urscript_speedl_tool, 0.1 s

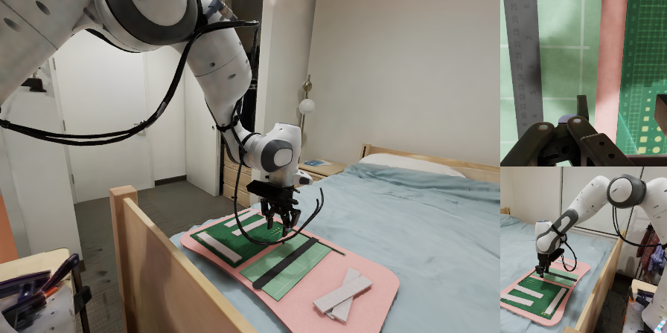R 115 383 649, 1 100 2, -75 0 66, 55. Camera 458, 2 26 97, 100 -7 0

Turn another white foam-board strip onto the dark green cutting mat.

speedl(in_tool([-0.054, 0.223, 0.032, -0.02, -0.03, 0.02]), a=5)
rq_move(93)
